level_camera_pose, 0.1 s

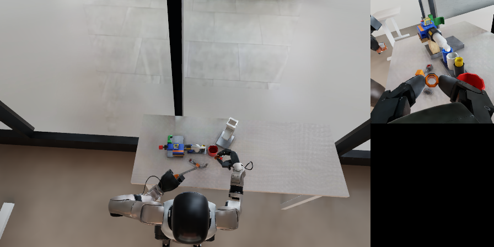R 187 1153 423, -92 31 22, 30 21 93, 18, tips -11 70 127, -11 96 125, -47 42 59. L -40 1155 307, 25 85 47, 87 -41 27, 15, tips 5 73 123, 6 94 129, 45 42 56. Camera 1254, 1 88 48, 100 -1 0
R547788356408531522530521593018t500500500i500500500m500500500 L490789327525585547587459527015t500500500i500500500m500500500

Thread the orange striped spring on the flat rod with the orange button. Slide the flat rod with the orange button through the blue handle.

R542784352402516513517520596000 L490787327526582550586457527000
